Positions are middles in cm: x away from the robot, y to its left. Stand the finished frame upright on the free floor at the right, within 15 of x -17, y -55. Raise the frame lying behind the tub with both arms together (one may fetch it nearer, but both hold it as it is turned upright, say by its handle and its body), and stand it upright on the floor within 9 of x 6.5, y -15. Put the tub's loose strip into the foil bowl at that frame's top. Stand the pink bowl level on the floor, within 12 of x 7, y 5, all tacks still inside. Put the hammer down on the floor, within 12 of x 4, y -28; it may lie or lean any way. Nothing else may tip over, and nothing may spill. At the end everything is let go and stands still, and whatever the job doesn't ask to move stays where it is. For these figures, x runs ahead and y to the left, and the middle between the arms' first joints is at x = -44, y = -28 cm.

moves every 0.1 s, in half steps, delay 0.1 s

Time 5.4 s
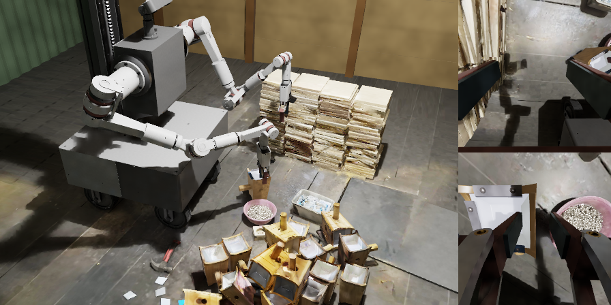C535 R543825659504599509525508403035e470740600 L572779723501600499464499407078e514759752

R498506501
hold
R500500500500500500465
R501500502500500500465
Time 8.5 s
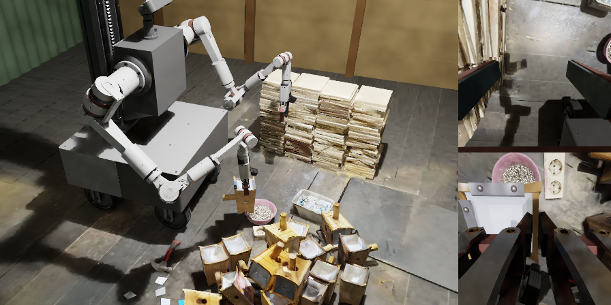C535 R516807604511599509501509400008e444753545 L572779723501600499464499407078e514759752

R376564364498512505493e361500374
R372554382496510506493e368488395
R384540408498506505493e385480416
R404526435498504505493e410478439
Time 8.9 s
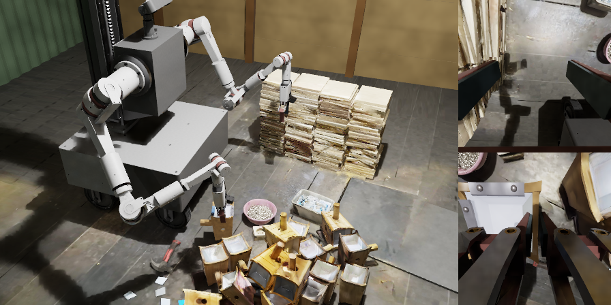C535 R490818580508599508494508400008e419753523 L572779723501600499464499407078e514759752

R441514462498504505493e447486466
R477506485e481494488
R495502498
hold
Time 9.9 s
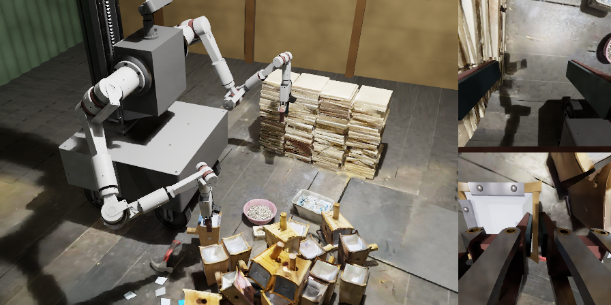C535 R483822576507600507492507401008e410751518 L572779723501600499464499407078e514759752

R500520500
R500520500
R498512501
hold
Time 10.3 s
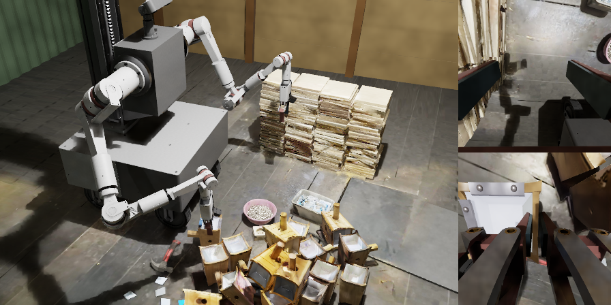C535 R483825576507600507492507401008e409752518 L572779723501600499464499407078e514759752

R499500498500500500528
R500500500500500500529
R500500500500500500523
R500500500500500500506
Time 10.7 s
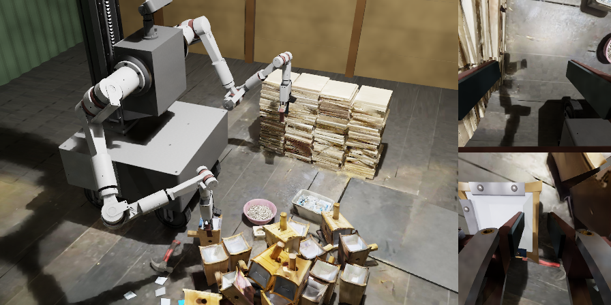C535 R483825576507600507492507401035e409752518 L572779723501600499464499407078e514759752

hold
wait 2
R499480498
R499460496
R494442494
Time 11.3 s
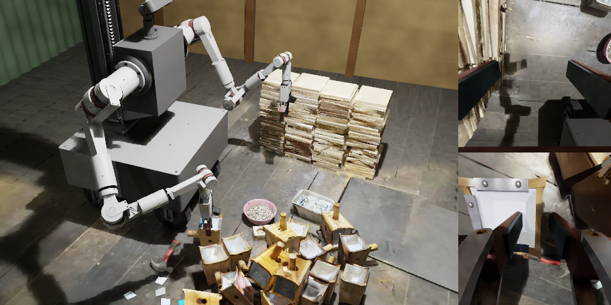C535 R482822577506600508493508401035e409751517 L572779723501600499464499407078e514759752

R489432493
R469428496
R451428499
R445428501501500497509
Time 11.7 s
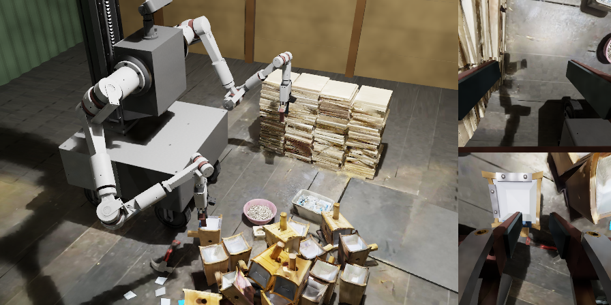C535 R475807576506600508492508401035e408748514 L572779723501600499464499407078e514759752

R442428498499502498509e474492488
R468458499500502500506e487500498
R496490501
hold
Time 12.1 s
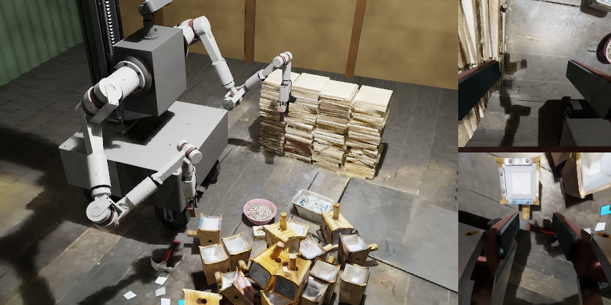C535 R468797575507599508491508401043e405747512 L572779723501600499464499407078e514759752

hold
hold
L501504496e498500501
L507514478497500499500e497502503
L512528457494500496500e493504505
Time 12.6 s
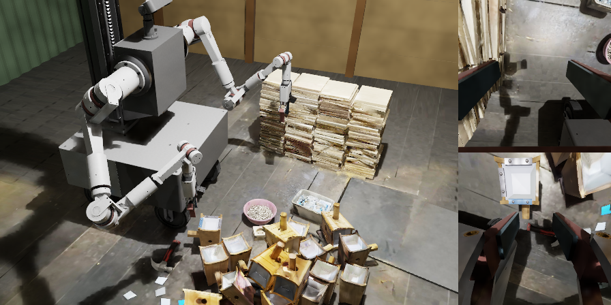C535 R468797575507599508491508401043e405747512 L573780720503600497465498406078e513759752

L514542440494500496500e492508507
L512556421492500496500e491508510
L506568404488500496500e488510513
L495578393484500497500e486512514
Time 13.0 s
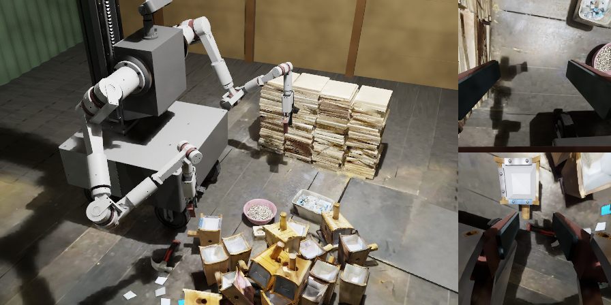C535 R468797575507599508491508401043e405747512 L576791703507599490465493407078e511761754

L479588389485500501500e485512512
L465592385484498504500e485512512
L450596386481496507500e483512512
L438596393482496509500e484512514
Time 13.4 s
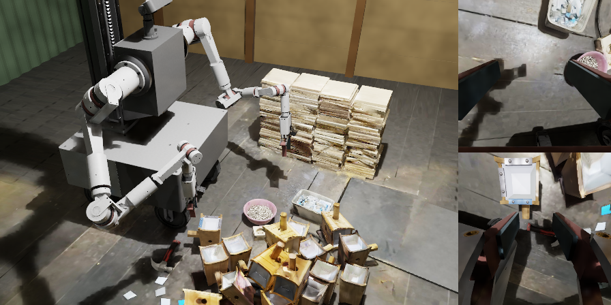C535 R468797575507599508491508401043e405747512 L570810677506597476468479408078e508763757

L429594403483494511500e483510512
L424588415483492512500e483510512
L425578427486494514500e484510510
L426570442488494513500e486508509
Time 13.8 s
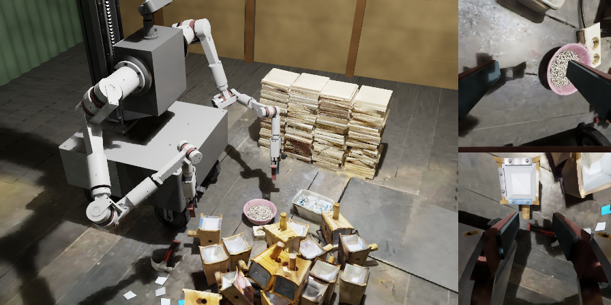C535 R468797575507599508491508401043e405747512 L554829657499593463475464410078e505765759

L438556457491494510500e489506510
L454540472493496509500e492504507
L471524485496498506500e495504504
L490510495e498502501
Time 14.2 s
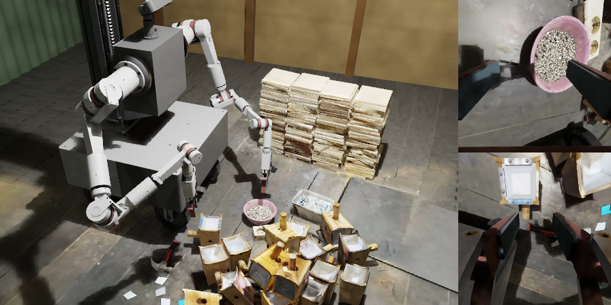C535 R468797575507599508491508401043e405747512 L544838650494590458481457412078e503766760

hold
hold
hold
hold
L497510497500500500460
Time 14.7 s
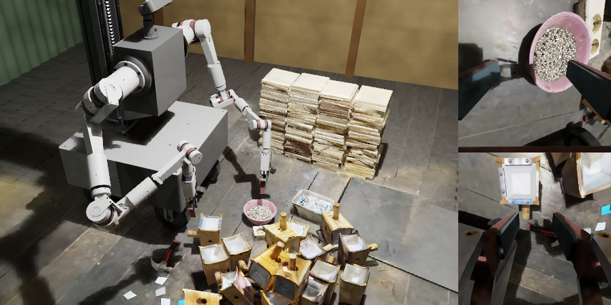C535 R468797575507599508491508401043e405747512 L544838650494590457481457412078e503766760

L496522495500500500460
L495526491500500500460
L495526491500500500476
L495526491500500500491
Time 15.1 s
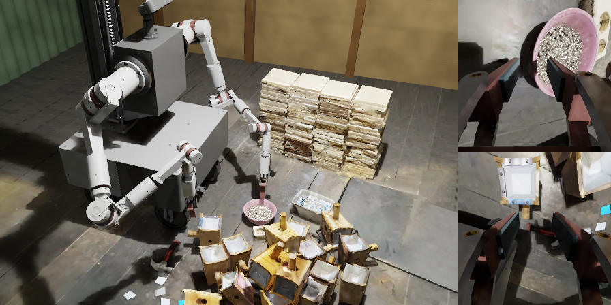C535 R468797575507599508491508401043e405747512 L543844649494590458482457411028e502767759

L498516494
L498514494
L498520490
L500524487
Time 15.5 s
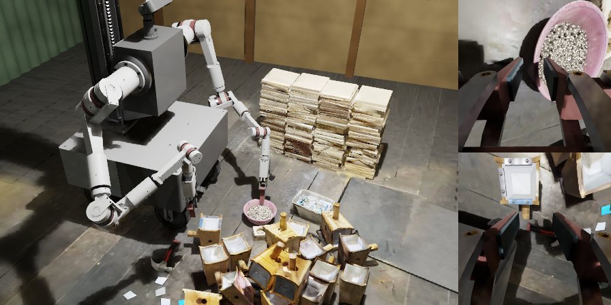C535 R468797575507599508491508401043e405747512 L543848647494590458482457411027e501767757

L499514492
L499504498
hold
L499500498500500500474
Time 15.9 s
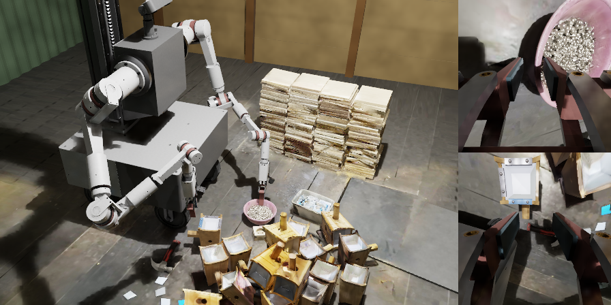C535 R468797575507599508491508401043e405747512 L542850647494591458482458411027e500768756

L499498498500500500474
L500500500500500500485
hold
hold
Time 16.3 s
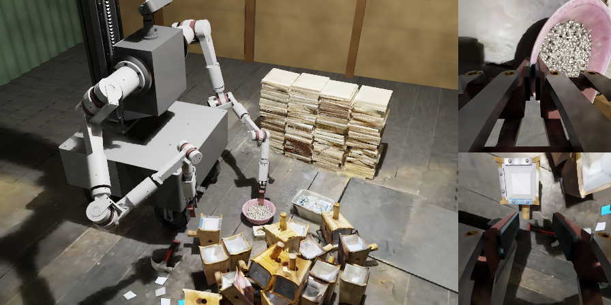C535 R468797575507599508491508401043e405747512 L542850645494590457482457412004e501767756

hold
L500478500
L500458500
L494440506500496500497
L490424512500492500497
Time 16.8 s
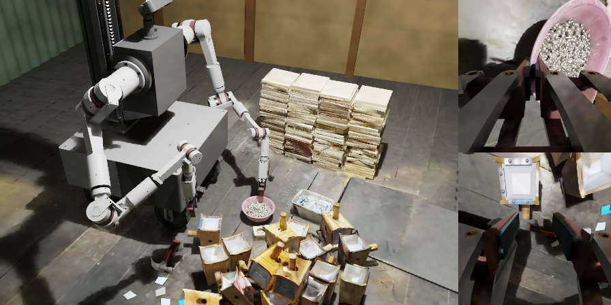C535 R468797575507599508491508401043e405747512 L542843648494591459483459410004e500768758

L477422530500486500497
L465424545500480500497
L476460528498488501497
L493494505
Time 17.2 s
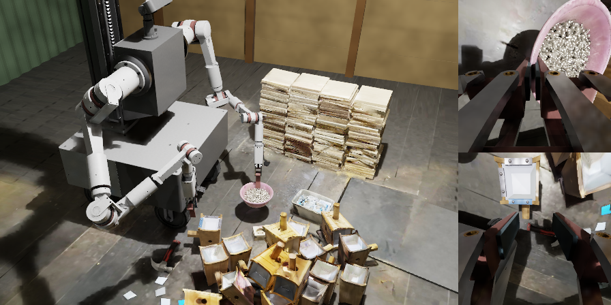C535 R468797575507599508491508401043e405747512 L536829654499591459492459409004e497769764

hold
hold
hold
L525514527501492502497e500498519
L589550604501468504497e500492570
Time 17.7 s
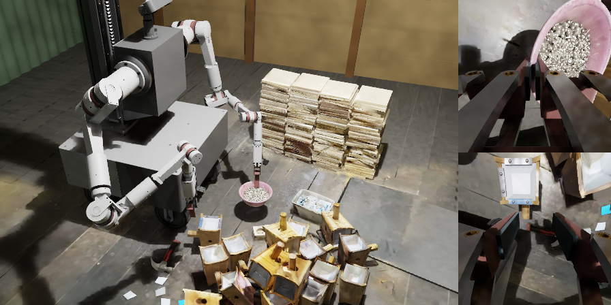C535 R468797575507599508491508401043e405747512 L538830655498591458494458410004e496768770

L656576696504442505497e497480620
L693570756504430501497e495466640
L675544754502436495497e493460628
L616516679502460495497e497468586
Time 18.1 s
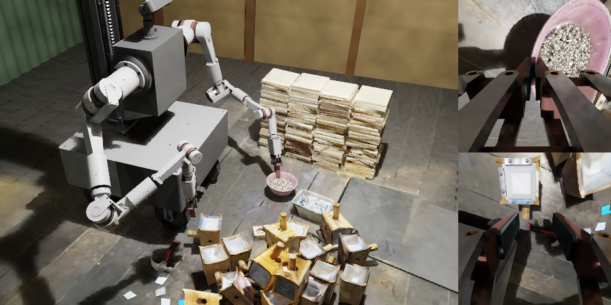C535 R468797575507599508491508401043e405747512 L575843703518591463536459416004e495764789

L545504577501486497497e499486532
L507500512
hold
hold
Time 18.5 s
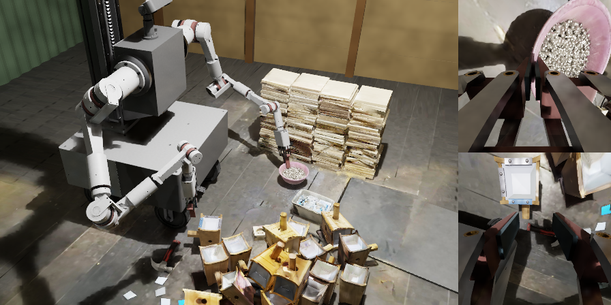C535 R468797575507599508491508401043e405747512 L580844712521591464541458419004e495761797

hold
hold
L499504498
L500510500
L500516500
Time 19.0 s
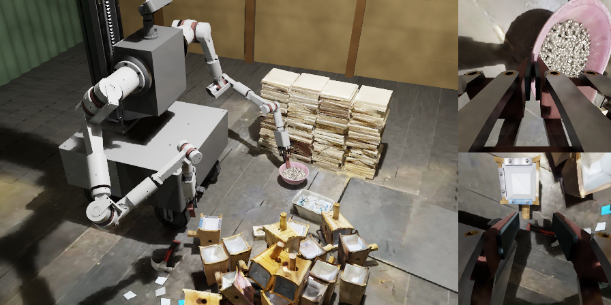C535 R468797575507599508491508401043e405747512 L580845712521591464541458419004e495761797

L498520501
L498520501
L500520500
L499512498
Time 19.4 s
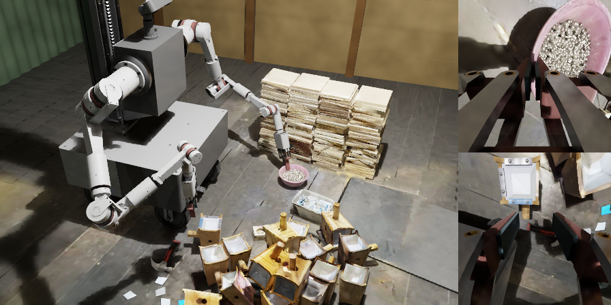C535 R468797575507599508491508401043e405747512 L580849713521591464541458419004e494762796

L497504499
L500500500500500500523
L500500500500500500523
L498502501500500500518
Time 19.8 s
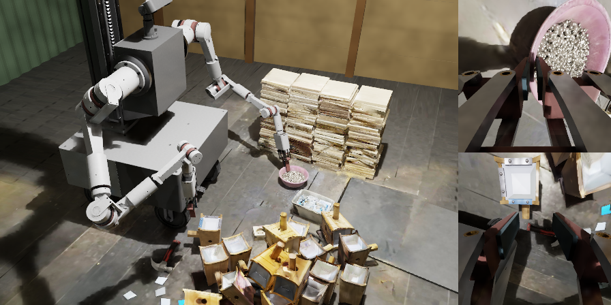C535 R468797575507599508491508401043e405747512 L581849712521591464541458419022e494762796

hold
hold
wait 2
L495482508
L490466514
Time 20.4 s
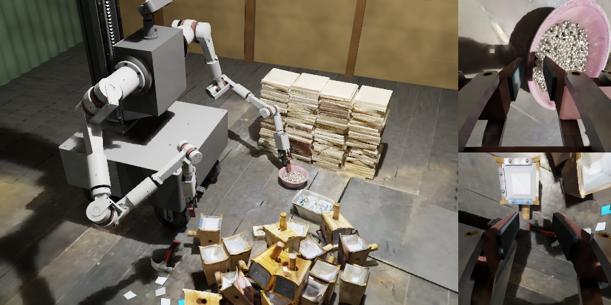C535 R468797575507599508491508401043e405747512 L580847712521590463540457419025e494762797

L493450515
L495440515
L518434491500500500521
L536432470502500499521
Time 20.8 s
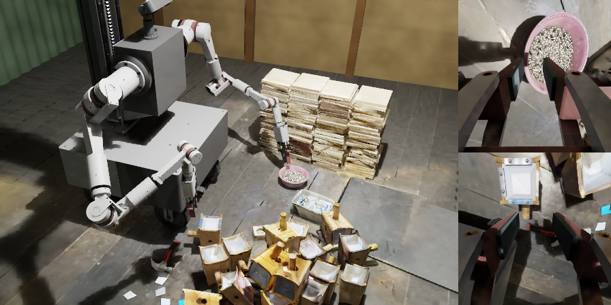C535 R468797575507599508491508401043e405747512 L580836715521591464541459419032e495759800

L525458476500500500514
L509488490
hold
hold
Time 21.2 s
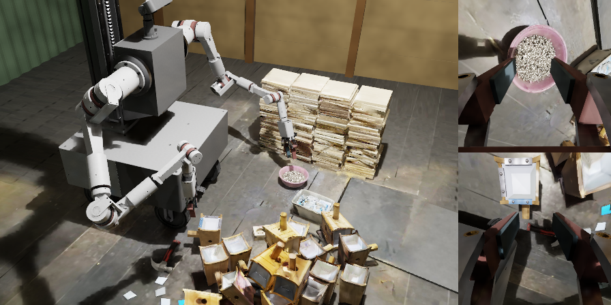C535 R468797575507599508491508401043e405747512 L584829711522591464541458419045e500758798

hold
R496508506504506501500e490502502
R485528518515524507500e463510505
R469554531530546517500e429516511
R455574535539566526500e398516513
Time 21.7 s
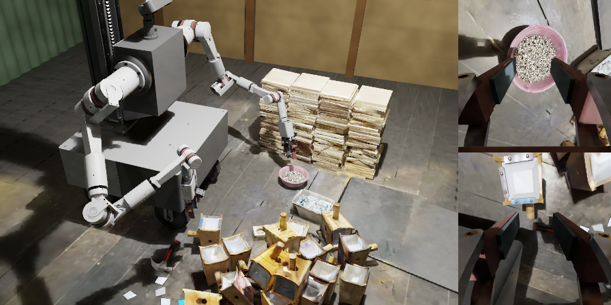C535 R466803580504598519472519406043e396748513 L584829711522591464541458419045e500758798

R448588527542586534500e376508517
R442598510541598538500e362496518
R434602483536604540500e359480517
R422608456526606544500e364468517
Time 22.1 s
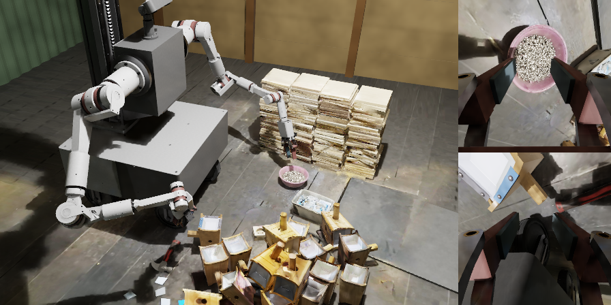C535 R456822583504588547413527459043e371748517 L584829711522591464541458419045e500758798

R423602434519598542500e384460514
R420590427511584536500e404456511
R429566434506564528500e431462508
R452540456502538516500e457474505
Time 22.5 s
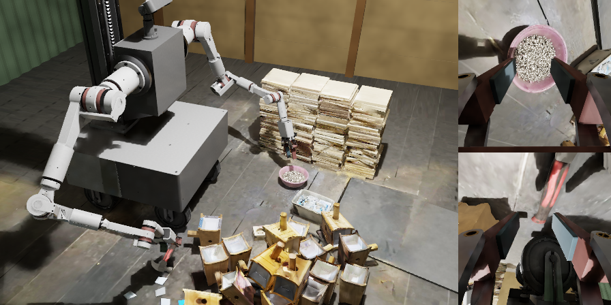C535 R442841568514585551403502523043e351741519 L584829711522591464541458419045e500758798

R479514484500512506500e485490501
R495502498
hold
hold
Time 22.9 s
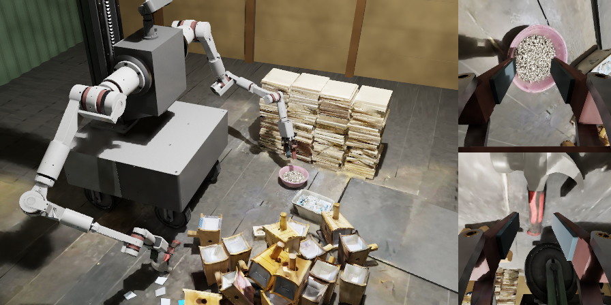C535 R438843565514586550404499529043e347739520 L584829711522591464541458419045e500758798

hold
R499510504500502500500
R500520511500504500500
R500526513
R500526511
R501524508500502500500
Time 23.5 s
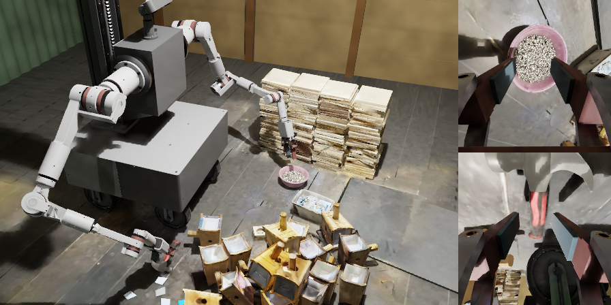C535 R439847567515585550405499531043e347741522 L584829711522591464541458419045e500758798

R501526504
R498528501
R500526500
R501514502
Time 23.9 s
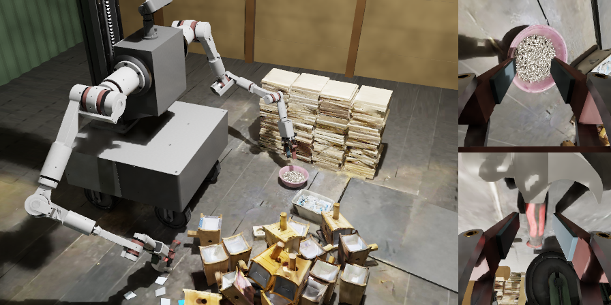C535 R438854568515585550405499532043e348743524 L584829711522591464541458419045e500758798

hold
R500500500500500500460
R500500500500500500460
R502500499500500500469
